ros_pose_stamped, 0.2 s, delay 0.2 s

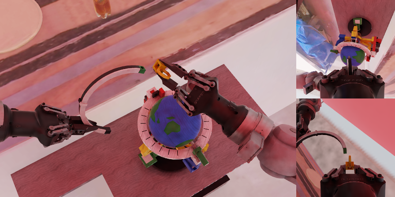R 446 67 343, 40 90 19, 55 -40 73, 22. L 327 192 259, 34 -76 -56, 80 54 -26, 12. Camera 99 29 882, 45 8 -89, 18 -98 0
right_pose: {position: {x: 0.4464, y: 0.0671, z: 0.3434}, orientation: {x: -0.348, y: -0.534, z: -0.762, w: 0.118}}
right_gripper: {position: 0.0217}
left_pose: {position: {x: 0.3266, y: 0.1919, z: 0.2586}, orientation: {x: 0.358, y: 0.807, z: -0.316, w: 0.348}}
left_gripper: {position: 0.0119}

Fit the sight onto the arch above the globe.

right_pose: {position: {x: 0.4233, y: 0.0827, z: 0.3521}, orientation: {x: -0.295, y: -0.554, z: -0.769, w: 0.122}}
right_gripper: {position: 0.0000}
left_pose: {position: {x: 0.3266, y: 0.1919, z: 0.2584}, orientation: {x: 0.358, y: 0.807, z: -0.316, w: 0.348}}
left_gripper: {position: 0.0000}
